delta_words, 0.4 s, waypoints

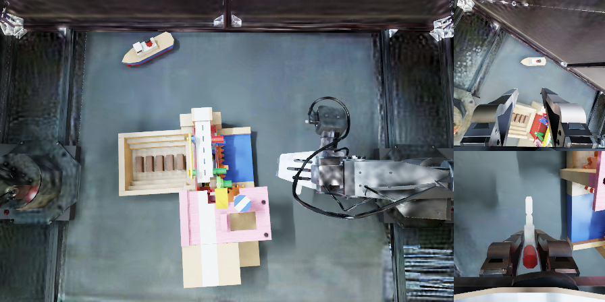R 163 563 27, -3 99 11, -99 -4 11, 13. L -358 304 199, 25 86 44, 82 -43 38, 32. Camera 699, 0 99 12, 100 0 0

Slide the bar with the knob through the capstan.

R left 15 up 22 away 36 tipnear 3 cw 26 tipleft 4 close 13 L right 0 tipaway 0 open 1
